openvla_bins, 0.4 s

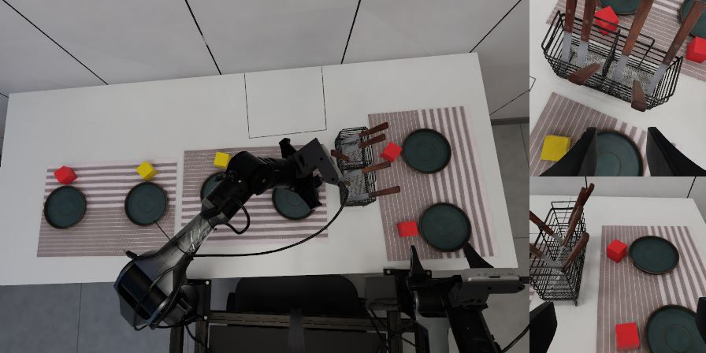R 367 154 669, 3 -74 67, 99 -7 -13, 100. L 120 -9 730, 64 -1 77, 38 87 -31, 34. Camera 979, -9 -19 -98

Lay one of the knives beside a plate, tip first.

128 128 128 128 128 128 255 163 119 135 142 136 151 88
